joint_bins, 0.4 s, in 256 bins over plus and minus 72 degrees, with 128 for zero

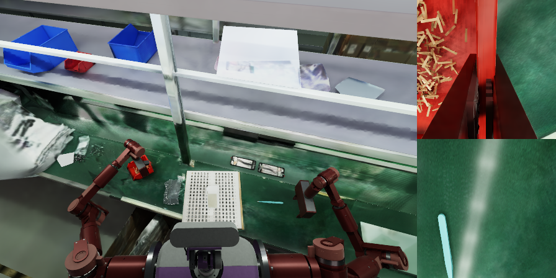R joints 126 -32 -103 -112 74 123 125, 322 -473 96, 0 1 -100, -100 8 0, 91. L joints 26 60 -31 -77 -64 101 18, 568 406 71, 0 1 -100, -83 -56 0, 2. Camera -78 -19 1217, 62 1 -79, -1 -100 -2

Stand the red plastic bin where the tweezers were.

128 128 128 128 128 128 128 254 136 127 127 105 129 133 110 0
